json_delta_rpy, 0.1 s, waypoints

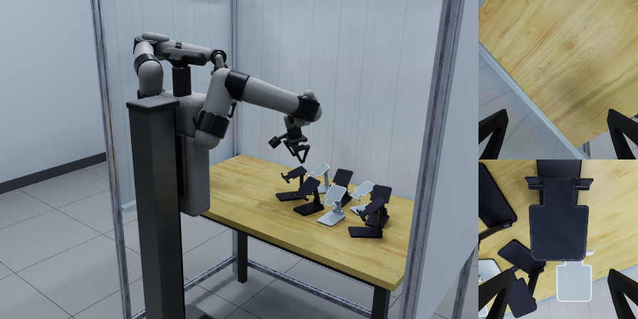R 473 -144 174, 16 -11 -98, 56 83 0, 84. L 391 159 333, 26 1 -97, -64 -75 -17, 90. Camera -1053 -1133 821, 71 61 -34, 65 -76 0

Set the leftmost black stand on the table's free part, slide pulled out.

{"right": {"position": {"x": -0.4, "y": 1.1, "z": -20.6}, "rotation": {"roll": 0.9, "pitch": 1.2, "yaw": 0.2}}, "left": {"grip": 0.99}}
